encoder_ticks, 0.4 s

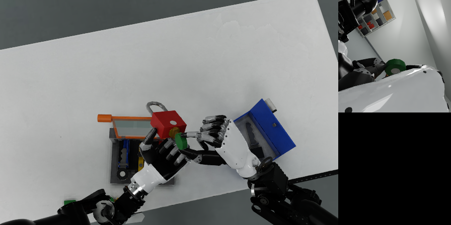R joints 2 -23 54 110 -114 -39 20, 323 -50 398, 25 96 10, 44 -20 87, 34, tips -19 114 202, -19 172 220, -32 110 174, -53 115 167, -72 125 156. L joints -58 18 13 -94 -72 -48 -14, 373 -27 363, 69 -13 71, 24 -88 -40, 60, tips 29 102 189, 31 195 198, 39 126 148, 60 131 142, 81 134 135. Camera 170 16 1276, 25 -6 -97, -24 -97 0
2069,1784,2663,3303,755,1605,2281,34,-19,114,202,-19,172,220,-32,110,174,-53,115,167,-72,125,156,1385,2254,2192,979,1232,1501,1884,60,29,102,189,31,195,198,39,126,148,60,131,142,81,134,135

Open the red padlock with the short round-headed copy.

2000,1884,2691,3303,707,1617,2279,0,-19,114,202,-19,172,220,-32,110,174,-53,115,167,-72,125,156,1489,2158,2128,1071,1344,1442,1819,14,29,101,189,31,195,198,39,126,148,60,131,142,81,134,135
